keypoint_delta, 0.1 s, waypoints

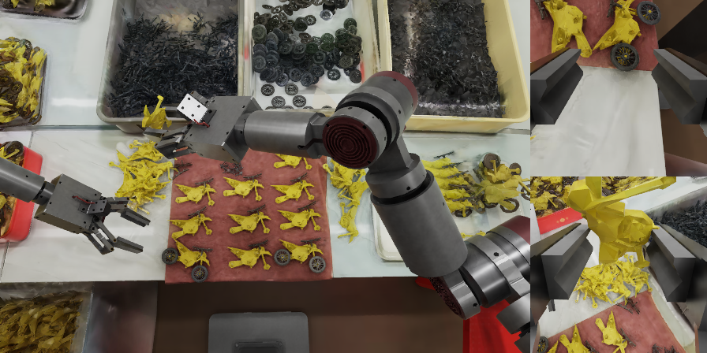R -175 496 255, -75 56 34, 45 6 89, 40. L -273 724 98, 59 77 -26, -3 -30 -95, 51. Camera 820, 0 95 31, 100 0 0

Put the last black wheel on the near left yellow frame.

R478546465534539508491495491 L500500500500499495500501504
